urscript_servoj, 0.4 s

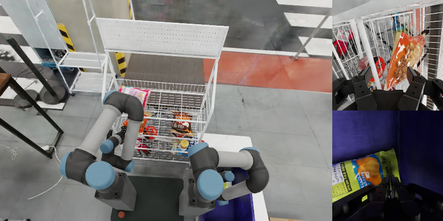R joints -256 28 83 147 -75 201, 284 -575 291, 31 -13 -94, 95 -7 32, 4. L joints -194 -2 136 -274 -91 -90, 424 276 718, 74 -20 -64, 63 -15 76, 63. Camera -196 -40 1943, 57 2 -82, 8 -100 3
servoj([-4.4696, 0.4850, 1.4477, 2.5637, -1.3004, 3.5027]) # right
rq_move(244) # right
servoj([-3.3920, -0.0299, 2.3771, -4.7891, -1.5857, -1.5790]) # left
rq_move(65) # left

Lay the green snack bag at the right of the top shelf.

servoj([-4.5477, 0.4580, 1.5361, 2.5833, -1.5199, 3.3825]) # right
rq_move(202) # right
servoj([-3.2522, -0.4893, 2.6112, -4.1243, -1.6404, -1.5338]) # left
